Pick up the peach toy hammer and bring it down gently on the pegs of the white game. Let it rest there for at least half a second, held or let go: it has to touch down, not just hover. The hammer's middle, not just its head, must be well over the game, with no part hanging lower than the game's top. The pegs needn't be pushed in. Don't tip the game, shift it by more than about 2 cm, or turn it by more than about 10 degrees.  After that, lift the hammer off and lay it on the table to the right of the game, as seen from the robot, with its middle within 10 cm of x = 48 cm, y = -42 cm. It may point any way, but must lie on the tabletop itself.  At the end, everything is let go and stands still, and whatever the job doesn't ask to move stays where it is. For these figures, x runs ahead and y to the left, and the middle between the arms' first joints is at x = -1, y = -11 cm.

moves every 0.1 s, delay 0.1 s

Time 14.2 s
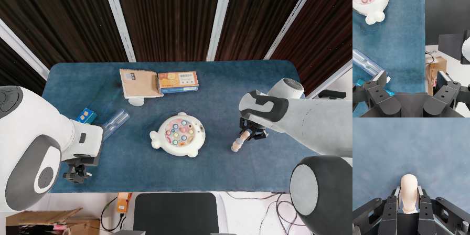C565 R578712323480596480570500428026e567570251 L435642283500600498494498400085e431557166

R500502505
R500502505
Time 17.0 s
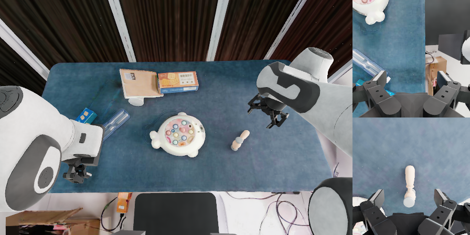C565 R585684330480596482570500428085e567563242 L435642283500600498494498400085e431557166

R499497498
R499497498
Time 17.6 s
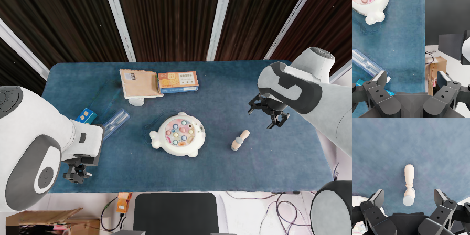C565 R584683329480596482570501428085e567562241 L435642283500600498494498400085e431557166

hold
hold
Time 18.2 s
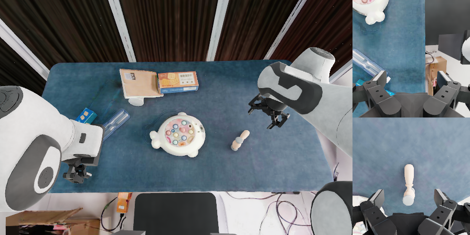C565 R584683329480596482570501428085e567562240 L435642283500600498494498400085e431557166

hold
hold
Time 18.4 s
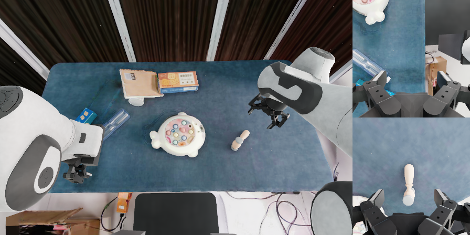C565 R584683329480596482570501428085e567562240 L435642283500600498494498400085e431557166

hold
hold
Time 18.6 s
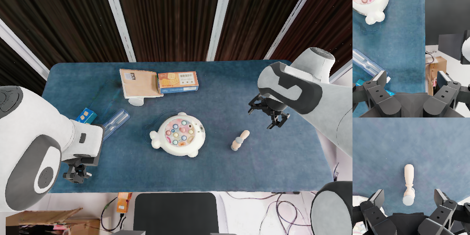C565 R584683329480596482570501428085e567562240 L435642283500600498494498400085e431557166

hold
hold
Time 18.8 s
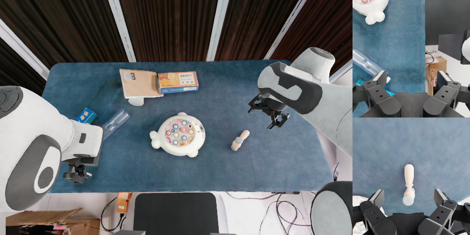C565 R584683329480596482570501428085e567562240 L435642283500600498494498400085e431557166

done
